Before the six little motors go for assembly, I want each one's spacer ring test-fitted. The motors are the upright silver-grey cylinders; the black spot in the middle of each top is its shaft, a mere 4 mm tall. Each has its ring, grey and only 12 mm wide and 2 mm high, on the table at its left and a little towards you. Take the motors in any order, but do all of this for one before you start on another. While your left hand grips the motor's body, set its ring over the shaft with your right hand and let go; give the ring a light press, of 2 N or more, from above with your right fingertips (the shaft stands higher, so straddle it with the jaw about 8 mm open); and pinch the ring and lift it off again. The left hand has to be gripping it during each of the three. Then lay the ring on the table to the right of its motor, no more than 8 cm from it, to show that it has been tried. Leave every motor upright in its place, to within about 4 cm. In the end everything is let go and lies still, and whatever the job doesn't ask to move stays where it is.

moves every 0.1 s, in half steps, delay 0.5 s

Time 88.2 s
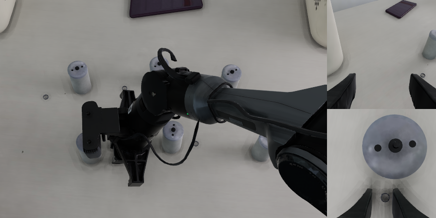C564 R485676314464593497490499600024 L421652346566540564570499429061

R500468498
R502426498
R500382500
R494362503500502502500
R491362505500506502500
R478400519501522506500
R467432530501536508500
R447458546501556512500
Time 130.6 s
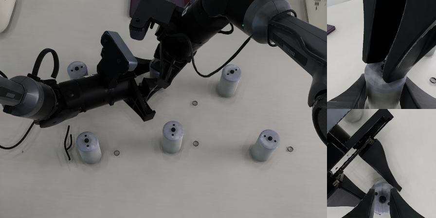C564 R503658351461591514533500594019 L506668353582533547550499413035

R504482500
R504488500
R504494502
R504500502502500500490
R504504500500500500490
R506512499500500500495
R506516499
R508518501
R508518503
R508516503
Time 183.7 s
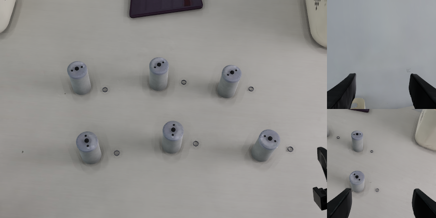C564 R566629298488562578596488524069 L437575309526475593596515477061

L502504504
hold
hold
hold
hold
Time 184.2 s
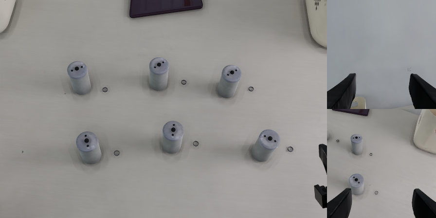C564 R566627298488560579597488523069 L437576309525475594596515478061

hold
hold
hold
hold
hold
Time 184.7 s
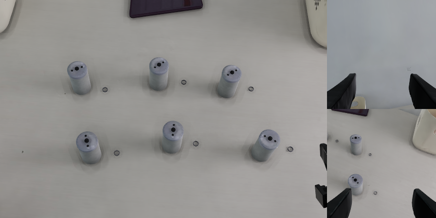C564 R566627298489560579597488523069 L438576309526476594596515478061

hold
hold
hold
hold
hold
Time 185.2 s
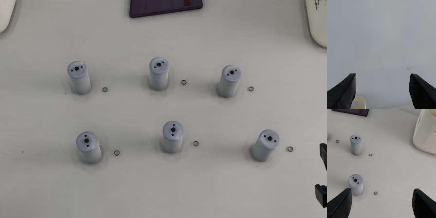C564 R566627298489560579597488523069 L438576309526476594596515478061

hold
hold
hold
hold
hold
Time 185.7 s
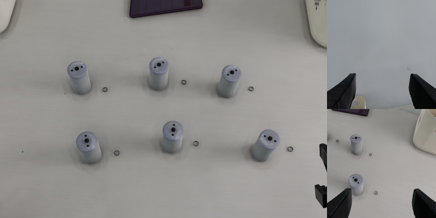C564 R566627298488560579597488523069 L438576309526476594596515478061

done
